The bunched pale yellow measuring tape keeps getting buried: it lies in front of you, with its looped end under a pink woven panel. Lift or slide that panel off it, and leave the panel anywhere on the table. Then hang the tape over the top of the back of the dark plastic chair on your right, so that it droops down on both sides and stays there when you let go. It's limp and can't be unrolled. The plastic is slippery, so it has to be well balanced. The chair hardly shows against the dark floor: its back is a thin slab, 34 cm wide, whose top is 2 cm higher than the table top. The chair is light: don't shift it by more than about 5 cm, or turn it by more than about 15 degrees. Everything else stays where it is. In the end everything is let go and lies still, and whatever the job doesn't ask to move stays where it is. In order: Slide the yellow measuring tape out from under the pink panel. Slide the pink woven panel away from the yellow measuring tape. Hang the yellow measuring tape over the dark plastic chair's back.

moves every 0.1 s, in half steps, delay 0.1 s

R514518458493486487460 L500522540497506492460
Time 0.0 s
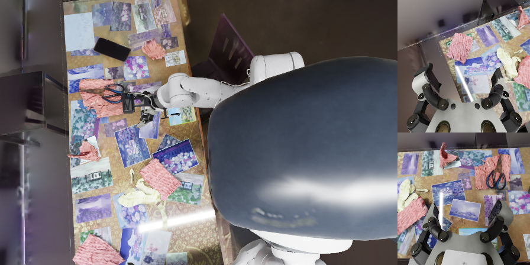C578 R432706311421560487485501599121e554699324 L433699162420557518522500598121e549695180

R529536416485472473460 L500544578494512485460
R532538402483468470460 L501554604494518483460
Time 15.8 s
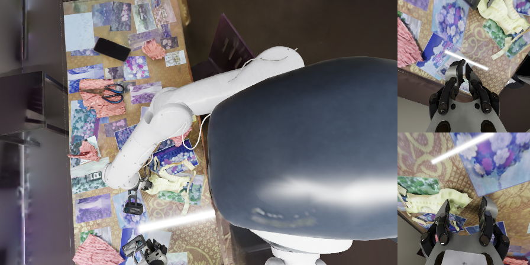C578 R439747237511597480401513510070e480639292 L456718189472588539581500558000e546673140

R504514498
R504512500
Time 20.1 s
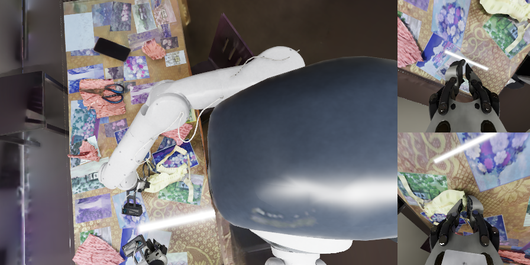C578 R441739237514597480402516510010e478632296 L456718190472588539581500558000e546673140

R500434498494502497492
R498424498492504497492e494454537
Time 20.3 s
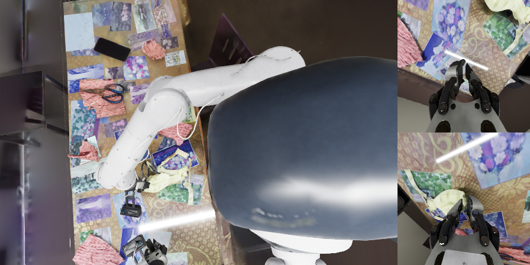C578 R441734237516597479402518510010e478629298 L456718190472588539581500558000e546673140

R496418498492504499492
R496418496492504499492
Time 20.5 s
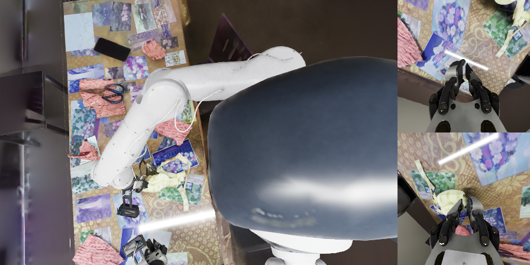C578 R442726237517596477403520511010e477624301 L456718190472588539581500558000e546673140

R496418498494504499492
R496418498492504499492
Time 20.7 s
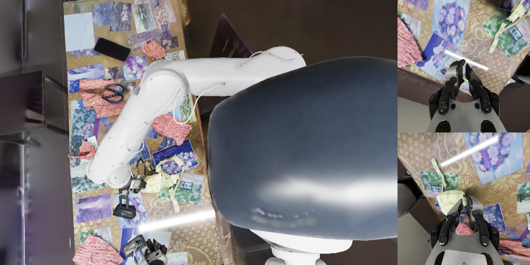C578 R442719237517595475403521512010e477619304 L456718190472588539581500558000e546673140

R496420502492504499492
R499420508492504497492
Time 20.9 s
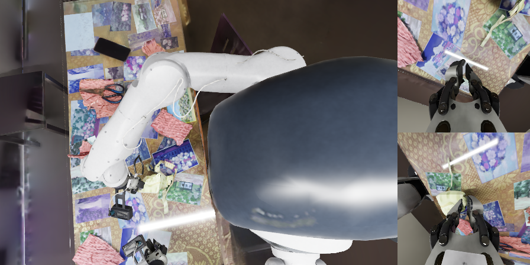C578 R442711237518594472403522513010e478615307 L456718190472588539581500558000e546673140

R500416516492504501492
R500414522492506505492
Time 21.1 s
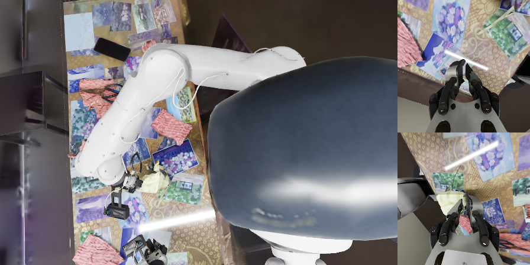C578 R442704238519593470404524513009e479610311 L456718190472588539581500558000e546673140

R504412534493508507492
R507414544493510509492
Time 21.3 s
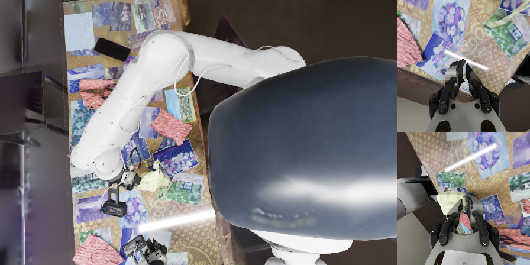C578 R443696241517593467404523515009e481604316 L456718190472588539581500558000e546673140

R507414550491510511492
R510416551491508511492
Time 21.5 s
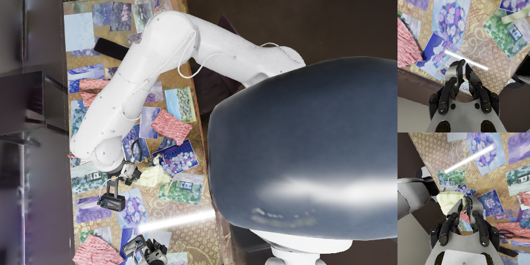C578 R444688246513593465404520518009e484598323 L456718190472588539581500558000e546673140

R503446532495506507492
R497478510
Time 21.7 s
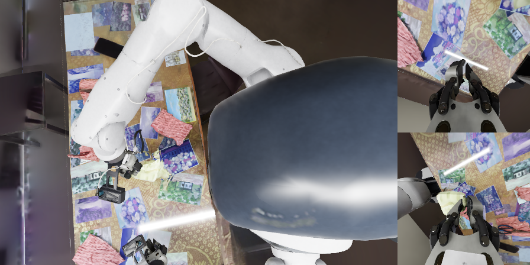C578 R445681251509592463404518520009e487594329 L456718190472588539581500558000e546673140

R500494498
R500496498
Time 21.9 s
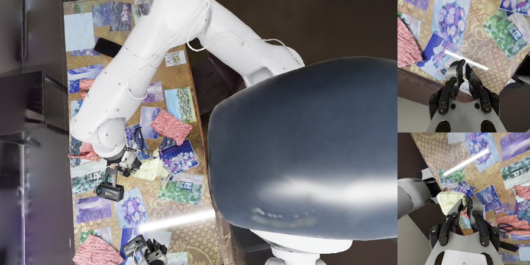C578 R445680251509592462404518520009e488593331 L456718190472588539581500558000e546673140

hold
R498496498
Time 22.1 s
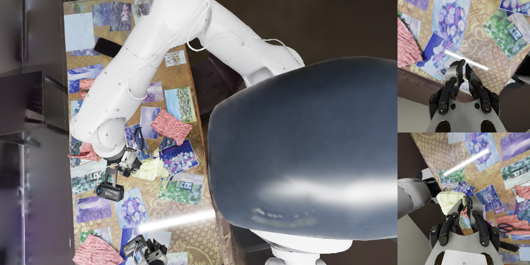C578 R445680251509592462404518520009e488593331 L456718190472588539581500558000e546673140

hold
hold
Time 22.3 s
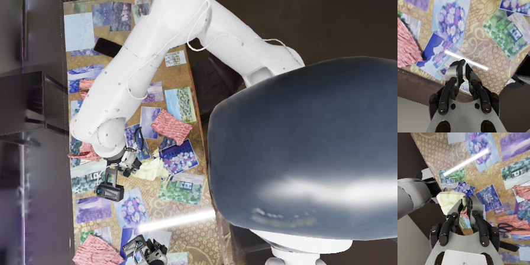C578 R445680251509592462404517520009e488593331 L456718190472588539581500558000e546673140

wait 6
R509492543505502508492
R515484585512504515492
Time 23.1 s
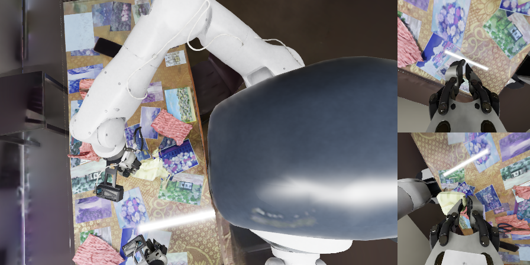C578 R445679253507592463403516521009e489592332 L456718190472588539581500558000e546673140

R517478607514504517492
R517478605512504517492
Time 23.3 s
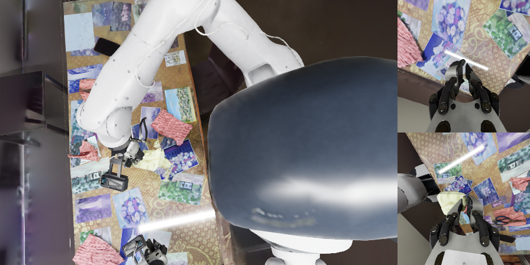C578 R446678262502594467403509522009e494589338 L456718190472588539581500558000e546673140

R519480605512506517492
R519480605514506515492
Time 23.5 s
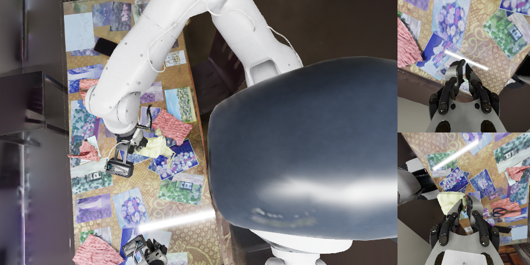C578 R448676272495596471403502524009e500586345 L456718190472588539581500558000e546673140

R521480606514504515492
R521480604512504517492
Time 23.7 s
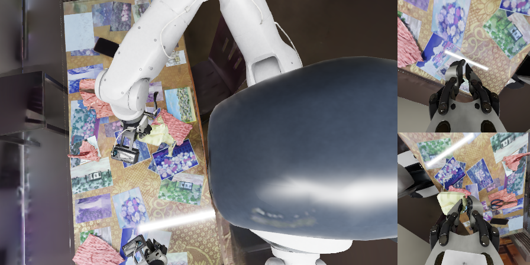C578 R450674283489597477403495526009e507584352 L456718190472588539581500558000e546673140

R525482604512506517492
R527484602512506517492
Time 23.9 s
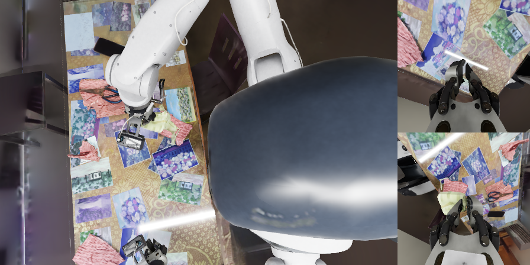C578 R452672294483597482404488526009e515585359 L456718190472588539581500558000e546673140

R531488599512504515492
R535492599509504513492
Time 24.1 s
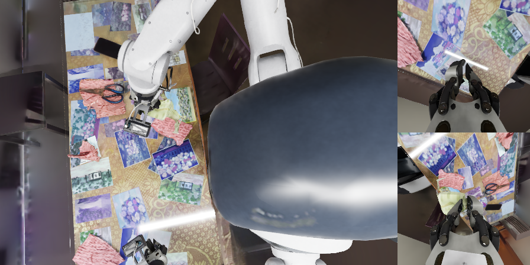C578 R454670305477596487406481527009e523587366 L456718190472588539581500558000e546673140

R539496596507502507492
R540496592504500500492e582568554
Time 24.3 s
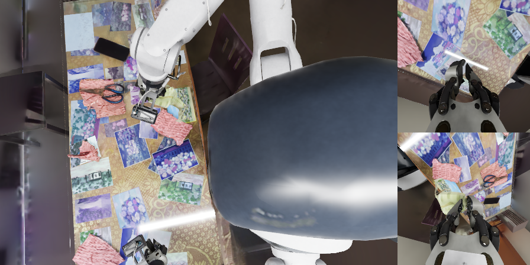C578 R458670316473596492407476527009e532593373 L456718190472588539581500558000e546673140

R540498590504498498492e579576544
R540500592504498500492
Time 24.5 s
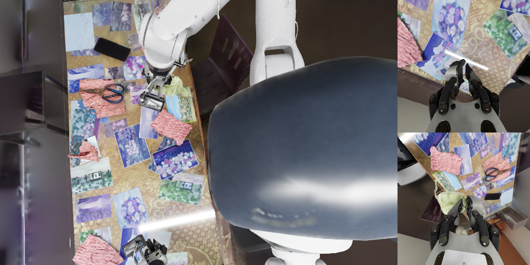C578 R462670326474596494406476526009e540600378 L456718190472588539581500558000e546673140

R543504586502498500492
R543504580502498502492e597484490
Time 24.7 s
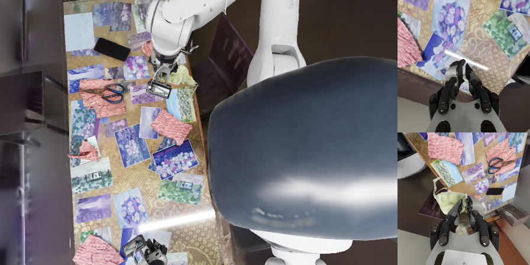C578 R467671336476597496406477524009e548607381 L456718190472588539581500558000e546673140

R546502594506498501492e605440469
R554504609510502497492
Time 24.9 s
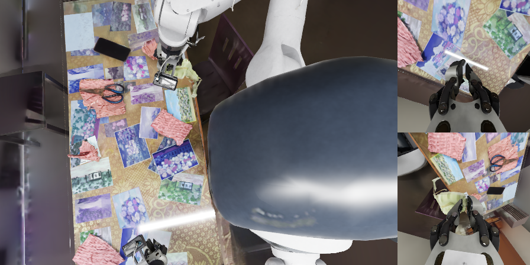C578 R471671343475597496405476522009e557607381 L456718190472588539581500558000e546673140

R557506600508502497492
R560506594508502497492
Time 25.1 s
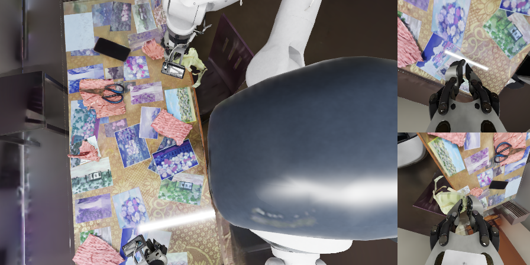C578 R476672353476597499405477520009e566603377 L456718190472588539581500558000e546673140

R566506589508500497492
R572508587508500497492e552384406
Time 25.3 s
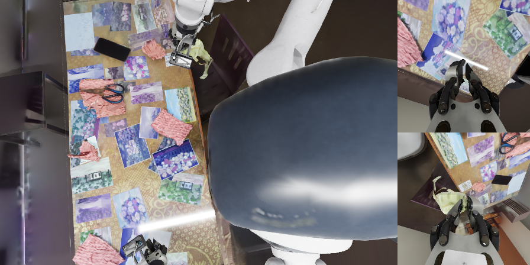C578 R481672361475597501405476519009e573600373 L456718190472588539581500558000e546673140

R590512589506498485492e520376401
R600510588503498475492e491394414
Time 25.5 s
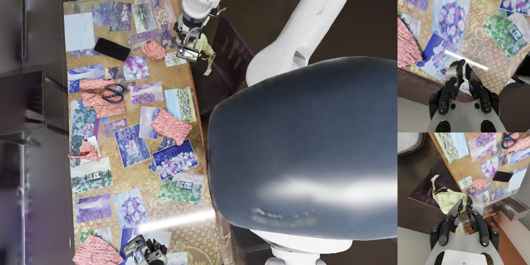C578 R486673368475597501405476517009e577590366 L456718190472588539581500558000e546673140

R601508580499496468492e464410431
R594506568498498466492
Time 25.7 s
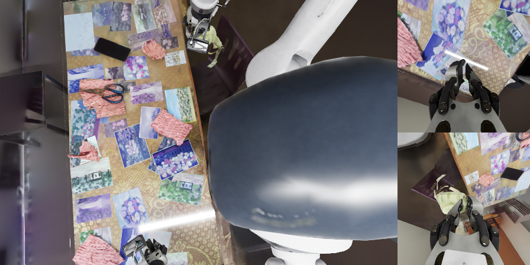C578 R495674376484599500402484515009e576581359 L456718190472588539581500558000e546673140

R591506557496496466492
R588506547495496468492e455466479
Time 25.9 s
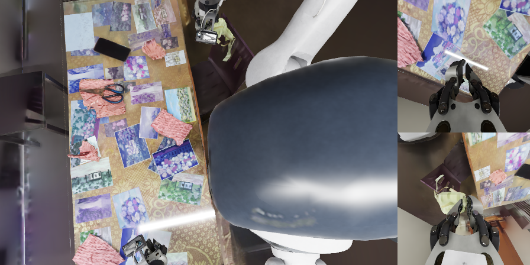C578 R504674382495600499401495512009e572575355 L456718190472588539581500558000e546673140

R589504545495496470492e447462476
R593504542497496470492
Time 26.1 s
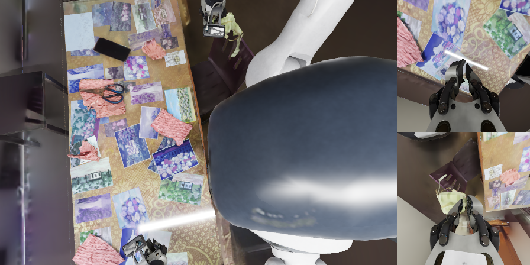C578 R513675386505600496401506510009e568572353 L456718190472588539581500558000e546673140

R593504540497496468492
R588504537495494470492e420474482
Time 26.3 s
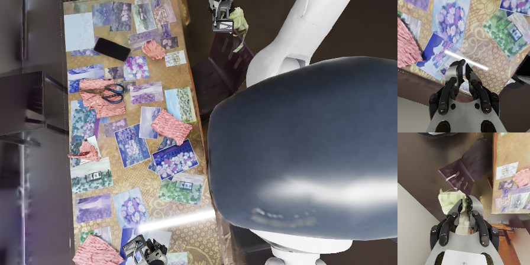C578 R522675390516599495402516507009e563570352 L456718190472588539581500558000e546673140

R589506539495494470492e408478484
R599504544496496466492
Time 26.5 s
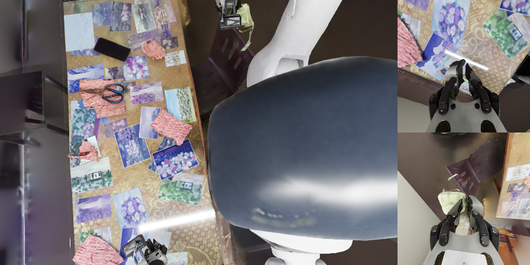C578 R530676394524597493403525503009e556568351 L456718190472588539581500558000e546673140

R591508543495494470492
R585512541493492475492
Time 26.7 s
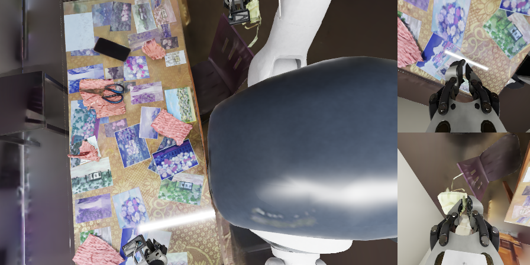C578 R539676398535593493406535501009e549567351 L456718190472588539581500558000e546673140

R581514540491490475492e453520527
R581516542491490475492e451526529
